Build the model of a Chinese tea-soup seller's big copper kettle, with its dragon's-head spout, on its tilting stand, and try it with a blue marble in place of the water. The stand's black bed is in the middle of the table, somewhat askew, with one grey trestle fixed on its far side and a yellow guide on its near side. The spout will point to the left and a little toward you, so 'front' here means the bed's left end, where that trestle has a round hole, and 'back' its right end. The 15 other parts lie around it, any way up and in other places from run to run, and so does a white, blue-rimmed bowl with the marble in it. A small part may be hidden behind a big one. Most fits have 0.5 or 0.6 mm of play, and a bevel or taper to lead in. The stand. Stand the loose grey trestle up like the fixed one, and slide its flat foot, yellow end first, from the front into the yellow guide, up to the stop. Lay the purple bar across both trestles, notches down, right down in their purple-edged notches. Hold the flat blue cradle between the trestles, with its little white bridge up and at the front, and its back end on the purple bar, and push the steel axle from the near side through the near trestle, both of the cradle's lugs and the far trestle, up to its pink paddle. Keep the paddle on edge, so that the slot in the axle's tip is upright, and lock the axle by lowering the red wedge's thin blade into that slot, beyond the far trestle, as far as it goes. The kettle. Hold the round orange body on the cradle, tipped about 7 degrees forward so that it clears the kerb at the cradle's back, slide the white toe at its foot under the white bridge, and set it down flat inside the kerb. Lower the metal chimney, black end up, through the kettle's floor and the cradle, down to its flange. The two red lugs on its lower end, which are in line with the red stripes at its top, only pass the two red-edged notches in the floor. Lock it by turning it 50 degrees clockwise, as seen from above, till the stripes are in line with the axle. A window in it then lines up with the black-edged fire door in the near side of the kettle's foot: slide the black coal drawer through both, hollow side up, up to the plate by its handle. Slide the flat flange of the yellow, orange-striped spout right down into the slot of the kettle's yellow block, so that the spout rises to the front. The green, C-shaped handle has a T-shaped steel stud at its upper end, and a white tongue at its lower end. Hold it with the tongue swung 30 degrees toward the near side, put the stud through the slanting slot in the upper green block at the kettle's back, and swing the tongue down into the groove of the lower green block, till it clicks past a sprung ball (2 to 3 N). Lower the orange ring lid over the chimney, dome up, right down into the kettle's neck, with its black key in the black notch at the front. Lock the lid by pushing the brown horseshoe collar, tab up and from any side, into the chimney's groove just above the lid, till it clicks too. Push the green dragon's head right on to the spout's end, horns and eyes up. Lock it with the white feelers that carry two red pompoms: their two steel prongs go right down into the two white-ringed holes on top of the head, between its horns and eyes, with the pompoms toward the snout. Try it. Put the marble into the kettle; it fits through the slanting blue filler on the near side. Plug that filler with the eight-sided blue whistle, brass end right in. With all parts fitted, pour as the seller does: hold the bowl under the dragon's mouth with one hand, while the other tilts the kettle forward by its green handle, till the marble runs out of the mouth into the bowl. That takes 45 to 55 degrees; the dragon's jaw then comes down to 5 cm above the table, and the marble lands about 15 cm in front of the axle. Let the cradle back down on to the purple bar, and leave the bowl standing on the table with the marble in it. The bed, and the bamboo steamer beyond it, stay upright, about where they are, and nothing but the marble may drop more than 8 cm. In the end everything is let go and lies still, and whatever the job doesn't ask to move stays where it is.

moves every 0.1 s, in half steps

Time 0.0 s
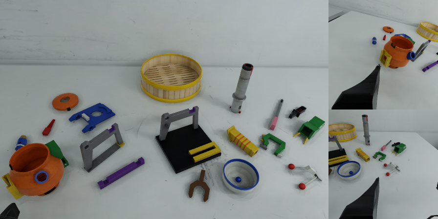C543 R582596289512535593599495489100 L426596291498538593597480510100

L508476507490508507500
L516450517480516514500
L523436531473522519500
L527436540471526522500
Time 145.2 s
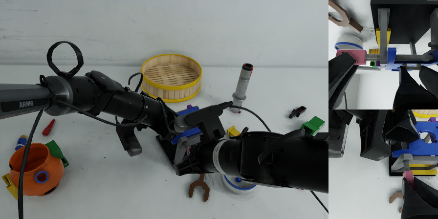C543 R515606327474577559591498542012 L508602348570563532458500591027

hold
R494500507
R491498513503500501500
R492498512
R494500511
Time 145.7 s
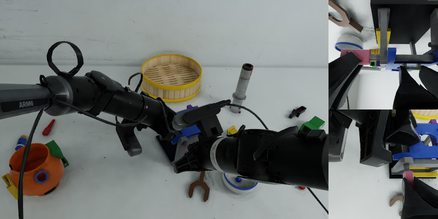C543 R514606329474576559591498542012 L508602348570563532458500591027

R492498512
R491498515
R491498515
R492498512
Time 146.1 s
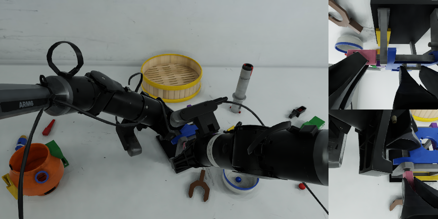C543 R513606331474576560591498542012 L508602348570563532458500591027

R493498510
R493498510
R496500506
R497498503
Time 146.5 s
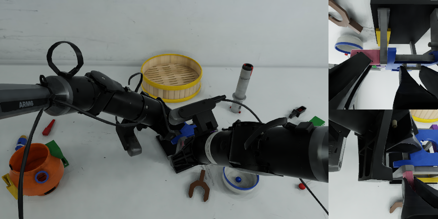C543 R512606332474576559591498542012 L508602348570563532458500591027

R496498502
R497498503
R497498503
R497498503
R496498502
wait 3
L500502500498500501514
L502502499498502501510
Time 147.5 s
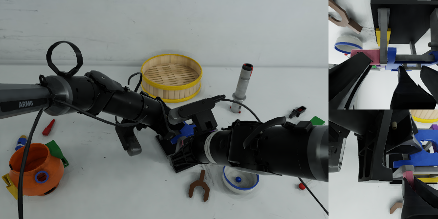C543 R512606332474576559591498542012 L508602349570564532458500591034

L502502499498502501505
hold
L491492495
L481482491
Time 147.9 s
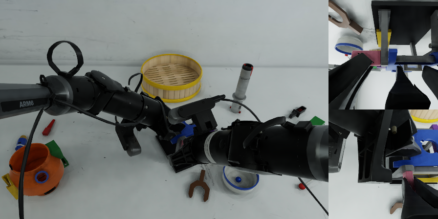C543 R512606332474576559591498542012 L507602348570564532458501591037

L468470484
L458462480
L448472487510508508500
L439486497522514519500
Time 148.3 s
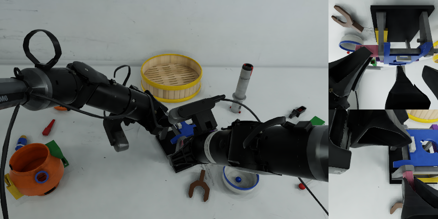C543 R512606332474576559591498542012 L501597347569564533460497591037

L435498503530522526500
L437502507531526530500
L439504506531528530492
L439504506531528530492
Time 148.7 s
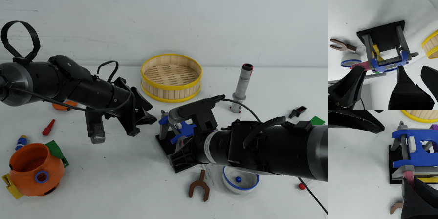C543 R512606332474576559591498542012 L490597349564569535474477594032

L440506508529528531500
L442506507529528531500
L441508505528528531500
L441506505528530533500
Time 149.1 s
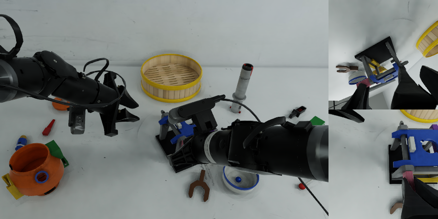C543 R512606332474576559591498542012 L481598352557573538493459591030

L441508505528530533500
L441508505527530534500
L439508506525530535500
L438508504525530535500
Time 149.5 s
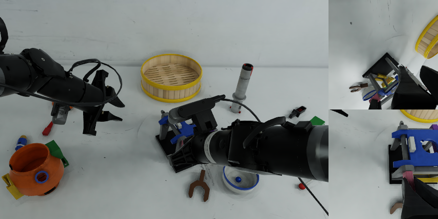C543 R512606332474576559591498542012 L472599353551577539512448585030

L438508504524532533500
L438506504522532534500
L438508504521532537500
L438508504521532537500
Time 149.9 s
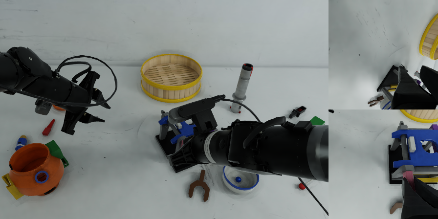C543 R512606332474576559591498542012 L461601355542581541539443573030

L438508504521532537500
L436506505519532537500
L435508503518532536500
L434508504517532536500
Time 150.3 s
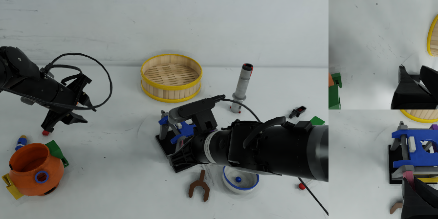C543 R512606332474576559591498542012 L451603356534584542561446558030

L434508504517534536500
L434508504516534539500
L434510504514534540500
L434510506513534538500
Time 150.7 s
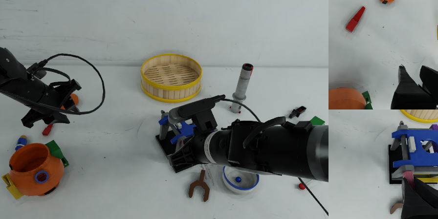C543 R512606332474576559591498542012 L440604356525587542580457542030

L433512507513534538500
L431514507511534539500
L431518507509534538500
L433522507507534539500
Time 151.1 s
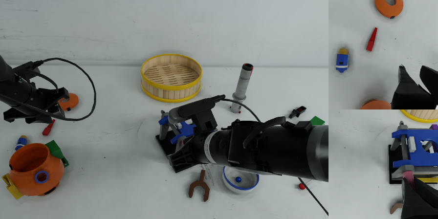C543 R512606332474576559591498542012 L429606357516589542593472523030

L433524508506534537500
L441522511507530534500
L454518510505524526500
L463518510505520520500
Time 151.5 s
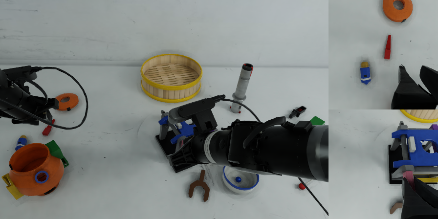C543 R512606332474576559591498542012 L421609358509590542599486509030

L469518510503516516500
L474518510502512514500
L478514510504510514500
L480512509503510512500
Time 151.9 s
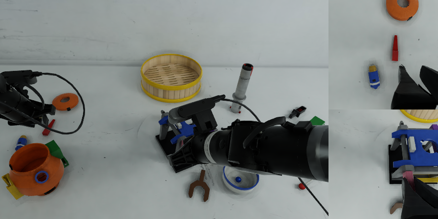C543 R512606332474576559591498542012 L417613358505591542600494501030

L482510508503510512500
L482512508502508510500
L483510510504508509500
L486506508503506507500
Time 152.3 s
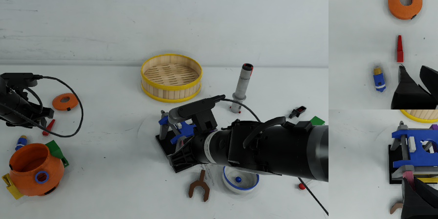C543 R512606332474576559591498542012 L415615359504591541600498497030

L492502506502504505500
L494500505
L496500506
L496500506
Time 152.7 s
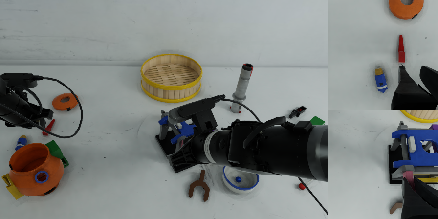C543 R512606332474576559591498542012 L415615359503591541600499496030

L496498506
L496498506
L498498505
L497498503
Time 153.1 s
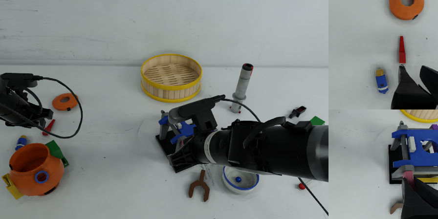C543 R512606332474576559591498542012 L414615359502591542600499495030

hold
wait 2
L501518511
L501534517
L502542519
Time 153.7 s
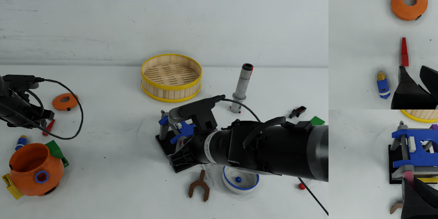C543 R512606332474576559591498542012 L414617361502591542600500495030

L501538517
L503528516
L504522514
L506518513
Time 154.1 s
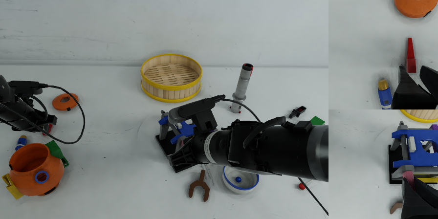C543 R512606332474576559591498542012 L413624363501591542600501495030

L507516510
L508510507
L510510507
L510510508
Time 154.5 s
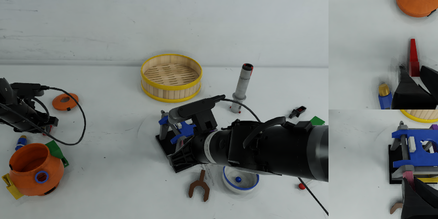C543 R512606332474576559591498542012 L413626364501591542600501495030

L510510508
L511506506
L511502504
L512500501
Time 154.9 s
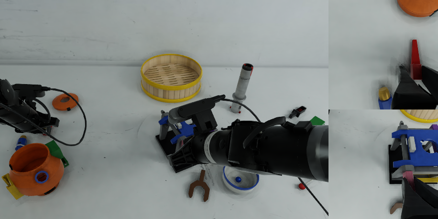C543 R512606332474576559591498542012 L412627365501591542600501495030

L512500501
L512500501
L511500499
L509500500
L504500500
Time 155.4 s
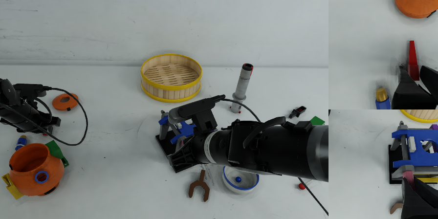C543 R512606332474576559591498542012 L414627365502591542600500496030

hold
hold
hold
L500500500500500500476
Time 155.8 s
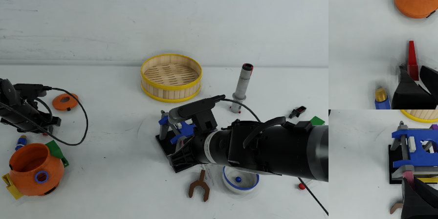C543 R512606332474576559591498542012 L414627365502591542600500496023

L499500498500500500476
L498476496500500500490
L498454495500500500494
L498434492500500500494
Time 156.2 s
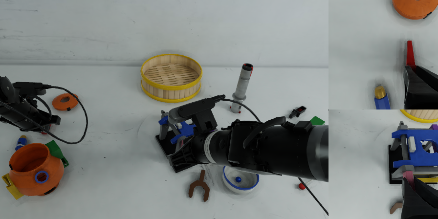C543 R512606332474576559591498542012 L414626365502591542600500495013

L497420493500500500494
L493442494
L493468494
L493488494
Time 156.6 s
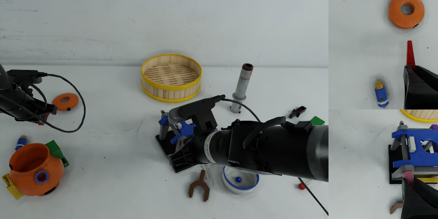C543 R512606332474576559591498542012 L415616365503590542600499495013

L493492494
L492492497
L491492495
L494492496
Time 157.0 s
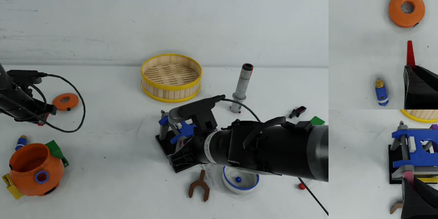C543 R512606332474576559591498542012 L415616365503591542600499495013

L496492500
L496496500
hold
hold
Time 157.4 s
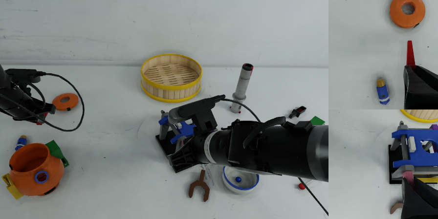C543 R512606332474576559591498542012 L414615365503591542600499495013

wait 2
L519492498499488489490
L536482497499478478490
L548480495499470470490
L558480498497468464490
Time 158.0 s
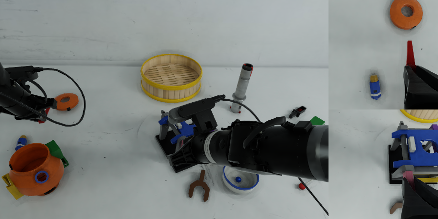C543 R512606332474576559591498542012 L417613364506590542599490507013

L563484498496468462490
L565486497494466463490
L563486498494466463490
L563486498493468461490
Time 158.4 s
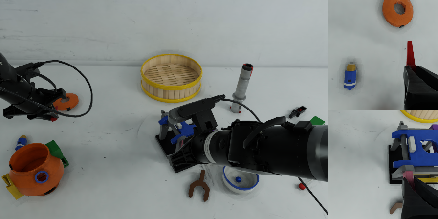C543 R512606332474576559591498542012 L426611363515590542592472527013

L563484498491468462490
L563484498491468462490
L565484499489468461490
L564484500489470461490
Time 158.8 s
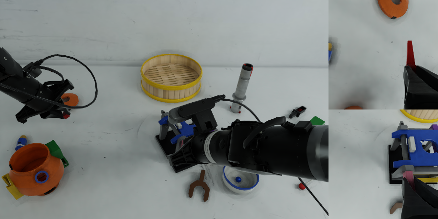C543 R512606332474576559591498542012 L435608363525588541578457545013

L565484497487470462490
L565484497487470462490
L565482497485470463490
L565480497485470463490
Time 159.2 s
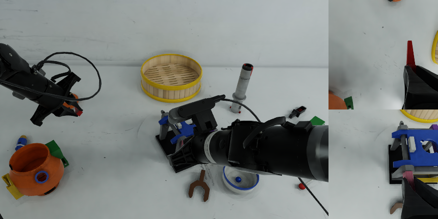C543 R512606332474576559591498542012 L443606363534585540560448561013

L566480496484472461490
L566480496483472462490
L566480496483472462490
L566480496481474463490
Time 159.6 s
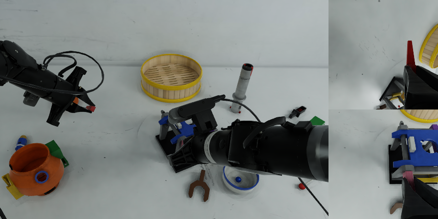C543 R512606332474576559591498542012 L452603362544581539537444574013

L566480496481474463490
L566478496478474462490
L566480496478476462490
L567480493476476462490
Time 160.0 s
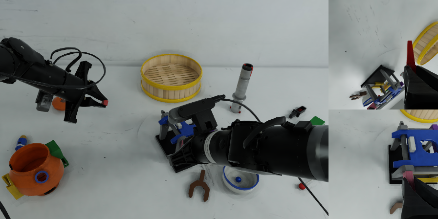C543 R512606332474576559591498542012 L461599362553576539514447584013

L567482493474476463490
L567484493472478462490
L567484493472478462490
L567486493472478462490
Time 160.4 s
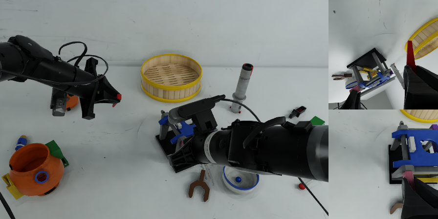C543 R512606332474576559591498542012 L471595362561570538492458590013

L569488493470480463490
L570488494467480462490
L572488494467482462490
L572488494465482463490
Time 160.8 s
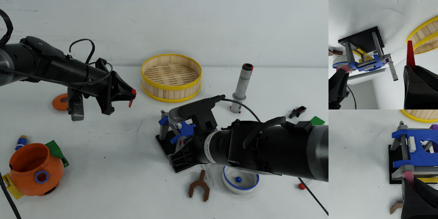C543 R512606332474576559591498542012 L481591362569563536474475593013

L572488494466482465490
L567492493468484468490
L555496495475490474490
L548500498480492481490
